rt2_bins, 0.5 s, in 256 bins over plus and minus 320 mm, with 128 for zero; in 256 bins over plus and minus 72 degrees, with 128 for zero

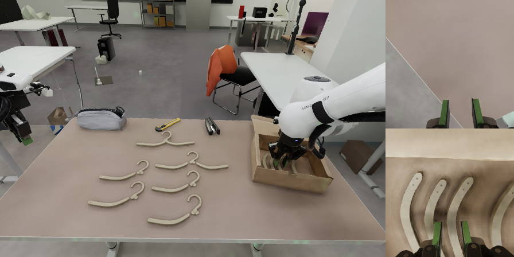R 437 -356 31, 0 0 -100, -12 -99 0, 21. L 374 506 182, 0 0 -100, -51 -86 0, 29. Camera -75 4 577, 80 -2 -60, 0 -100 3

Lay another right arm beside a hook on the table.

0 128 128 124 128 128 128 255 128 128 128 128 128 128 165
